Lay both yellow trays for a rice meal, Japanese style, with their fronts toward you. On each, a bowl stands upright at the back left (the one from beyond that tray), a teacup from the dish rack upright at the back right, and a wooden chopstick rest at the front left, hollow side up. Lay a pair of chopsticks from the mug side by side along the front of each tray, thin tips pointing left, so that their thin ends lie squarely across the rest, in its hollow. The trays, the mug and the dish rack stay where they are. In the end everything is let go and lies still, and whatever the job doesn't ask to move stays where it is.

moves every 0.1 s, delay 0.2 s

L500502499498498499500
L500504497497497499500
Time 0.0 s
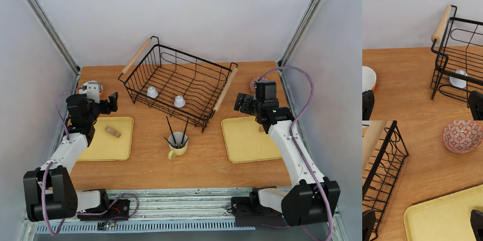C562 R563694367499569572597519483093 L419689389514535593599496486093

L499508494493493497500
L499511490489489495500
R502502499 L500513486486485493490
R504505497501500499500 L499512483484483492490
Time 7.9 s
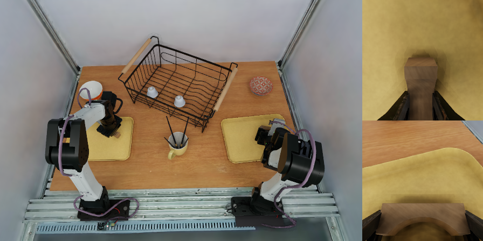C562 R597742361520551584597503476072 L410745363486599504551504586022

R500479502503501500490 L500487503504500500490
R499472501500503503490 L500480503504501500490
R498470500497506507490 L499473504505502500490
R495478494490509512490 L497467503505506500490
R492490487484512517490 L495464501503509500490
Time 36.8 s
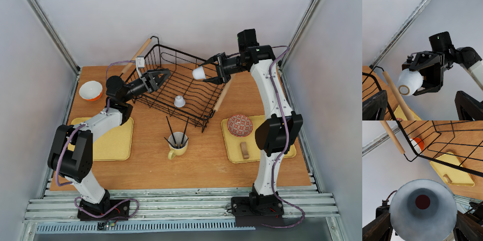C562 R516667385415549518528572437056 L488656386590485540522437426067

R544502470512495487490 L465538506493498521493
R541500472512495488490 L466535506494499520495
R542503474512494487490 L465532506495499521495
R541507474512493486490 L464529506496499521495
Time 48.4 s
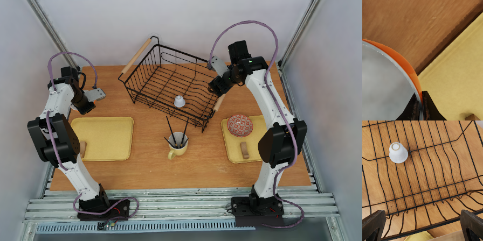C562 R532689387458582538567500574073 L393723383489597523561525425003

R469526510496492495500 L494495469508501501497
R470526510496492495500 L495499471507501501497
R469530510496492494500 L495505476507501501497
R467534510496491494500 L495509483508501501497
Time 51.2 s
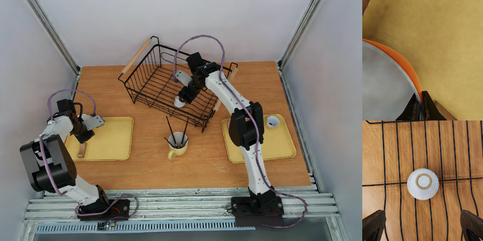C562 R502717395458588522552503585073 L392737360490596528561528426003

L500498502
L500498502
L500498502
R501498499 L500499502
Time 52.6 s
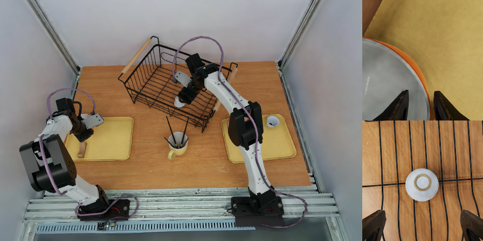C562 R502718395458588523552503585073 L391735362489595530561530426027

R478545511 L502504494
R483534509 L502504494
R487521509 L502504494
R492508509503501501500 L502504494
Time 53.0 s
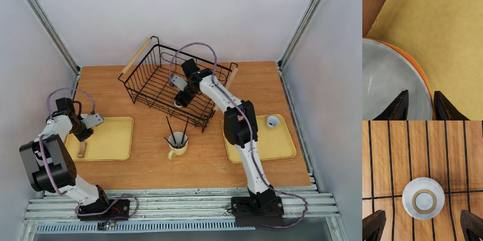C562 R498729397459589521552504585073 L391735362489595530561530427027

R494502508503501501500 L502504495
R494502506 L502504495
R495503504 L501503496
R496503503 L501499496
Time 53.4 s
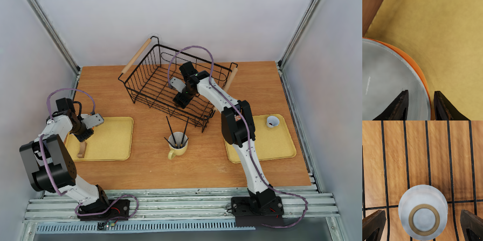C562 R496732398458588522553504585073 L391736362489595530561530426027

R495503503 L501496497
R496503502501500500460 L501488497
R497503502501500500460 L500480498
R498501502501500500471 L502470500503501498500
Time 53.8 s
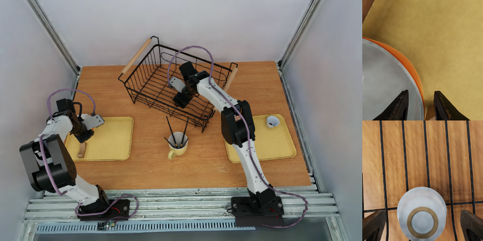C562 R496732399458588523553503585066 L392736360490596528561528426027

R499499501501500500487 L503460504505502497500
R500495501501500501487 L507455508508503493500
R499490501502500501487 L512455508508503490500
R500480501502500503490 L518459508508504487505
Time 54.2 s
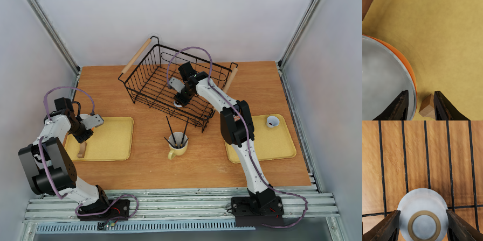C562 R495733399459588523553502585044 L393732358493596527561525425027

R500469501502500504490 L523460509508504486505
R500460500499502508490 L526461510509505485508
R500453498496503512490 L528461512510504484506
R501456494490505516490 L530461513510504484510
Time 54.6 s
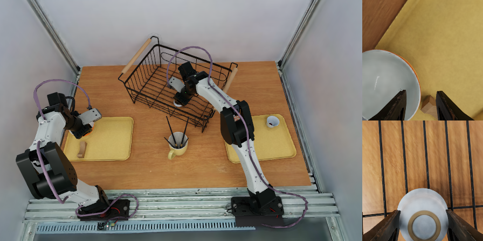C562 R495731400458587524553502585044 L398722360505595532562522425032

R502461490485506519490 L531461514510504484507
R504464490482507521490 L532461515510504484509
R503468489480508522490 L534461515510504483506
R500472488479507522490 L536461516510505483509
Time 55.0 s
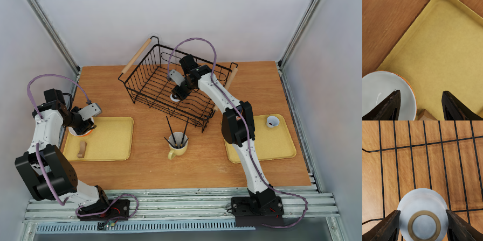C562 R492721400448582522556513582044 L405714363519591538562518424043

R497474486478507522490 L536460516510504483506
R495474487478507523490 L536460516511504483509
R496475487477507523490 L536461516510504482507
R497473489477507523490 L536461516511504482510
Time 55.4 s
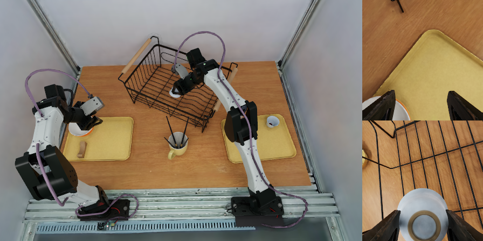C562 R491713399435574516558535573044 L414707366533584542562514423053

R497470490478507524490 L536458518512504482506
R496467492479507524490 L537459519512504483509
R495465493480506525490 L536457521513504483506
R496460492481506525490 L536456522514504483510
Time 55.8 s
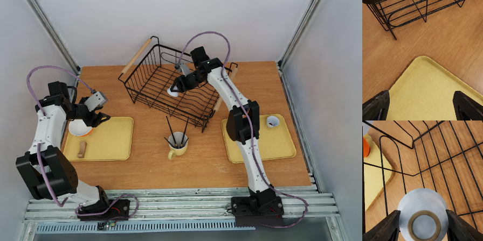C562 R489709396424564508556559559044 L424700369547576544561508421064

R496454492482506526490 L535455522514504482507
R497446493483507526490 L535456521514505482509
R497437494486507527490 L535456520514505482505
R498432495487506527490 L536457520514505482505
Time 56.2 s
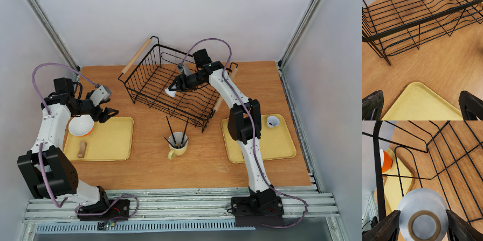C562 R486707395414552503549579538044 L433693373559565547560504420076

R499433495487506527490 L536459519514505482500
R500434496487505527490 L537462517513505482500
R501437495486505526490 L536464516512505482500
R502436496487505526490 L536463516512505482500
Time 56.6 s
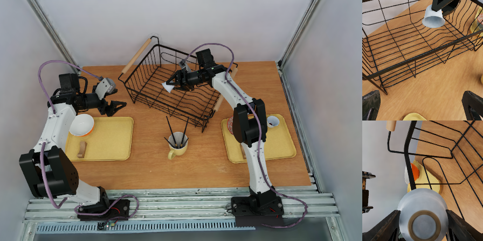C562 R483697394406534505535592519044 L442685378569552550558502418081

R502434496488504525490 L535462516513505482500
R503435495491504523490 L535464516512505482500
R504436494493503522490 L535465516512505482500
R505443492495502518490 L536467517512505482500
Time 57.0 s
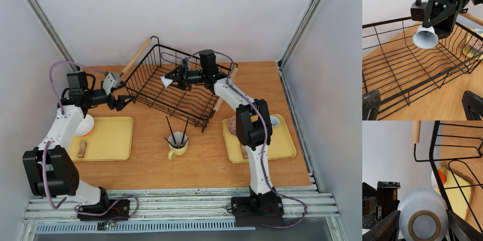C562 R480687395401514510514599496044 L453678382578535551555499416081

R506449491497501515490 L535470517511505482500
R507458491501500510490 L525476513509504486500
R507465490502500507490 L522476512509503487500
R507470490504500505490 L520477511510502489500
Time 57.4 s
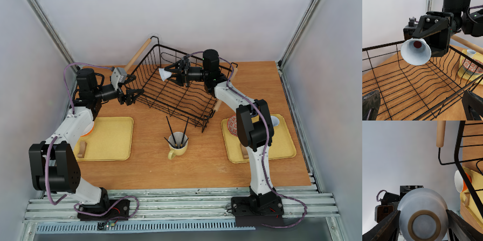C562 R480679396401503512501599488044 L462673386584521550552497414081

R506474490504500504490 L522480510509503489500
R506476491504500503490 L518484507508502492500
R506478491504500502490 L514486507507501493500
R506479491505500502490 L512486506506500495500
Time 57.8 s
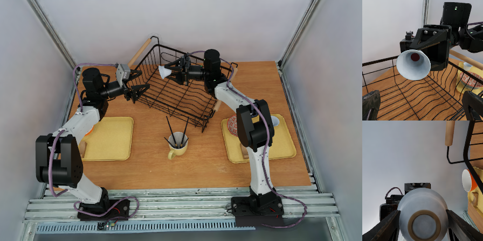C562 R480676396401499513498599486044 L467669389587511548549496413081

R506479491505500502490 L512488507506500495500
R506479491505500502490 L512490507505499496500
R506480492505500502490 L511489508505499496500
R504485495504500501490 L510489508505498496500
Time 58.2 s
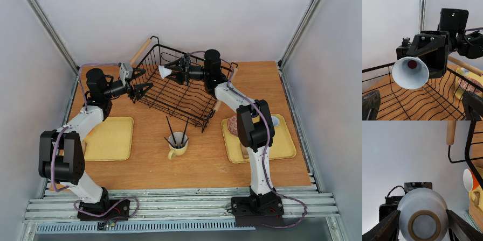C562 R480675395401499513497599486044 L470668389588506546546496412081

R503495498 L510488509505498497500
R502504501 L508488509505497497500
R501509503 L505487508505497498500
R500508502 L503485507506497498500
